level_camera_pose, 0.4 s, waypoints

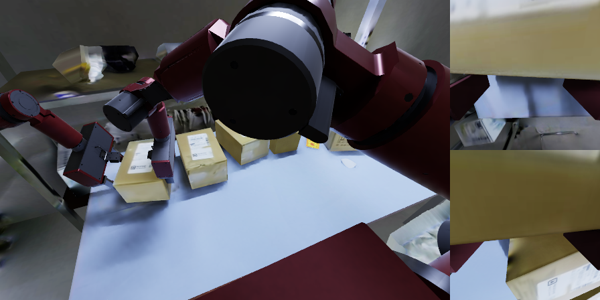R -175 458 432, -7 98 19, -12 -20 97, 92. L -335 460 413, 23 95 23, 12 21 -97, 91. Base. Head -22 42. Camera 556, 0 66 75, 100 0 0
R456614358493598519488480597092 L416615353523595523512521403091 B500500500 E500500

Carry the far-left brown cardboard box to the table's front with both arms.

R458614352493598519489480597092 L418615348523594524511522403092 E501499
